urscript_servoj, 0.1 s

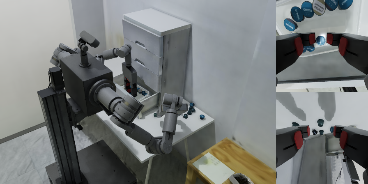R joints 132 -71 58 98 54 -82 -15, 522 -175 77, 35 57 -75, -85 53 1, 106. L joints -139 -92 144 -87 -37 114 -54, 474 228 44, 7 1 -100, -20 -98 -3, 27. Camera -550 -1267 1316, 49 67 -56, 81 -59 0
servoj([2.3106, -1.2391, 1.0061, 1.7154, 0.9404, -1.4388, -0.2631]) # right
rq_move(0) # right
servoj([-2.4324, -1.6117, 2.5211, -1.5181, -0.6483, 1.9978, -0.9406]) # left
rq_move(191) # left

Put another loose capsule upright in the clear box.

servoj([2.2946, -1.2425, 0.9971, 1.7372, 0.9218, -1.4337, -0.2534]) # right
servoj([-2.4326, -1.6120, 2.5200, -1.5182, -0.6483, 1.9974, -0.9405]) # left
rq_move(189) # left
